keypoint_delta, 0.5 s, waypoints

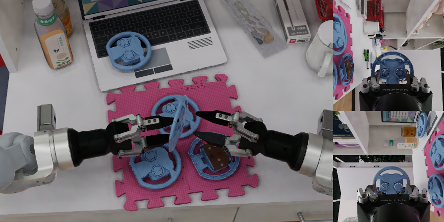R 59 833 439, -95 0 30, 0 100 0, 74. L 12 836 430, 98 0 21, 0 -100 0, 63. Camera 1007, 0 87 49, 100 0 0

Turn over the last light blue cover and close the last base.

R471504510501494499500503501 L500500500500511500500489500
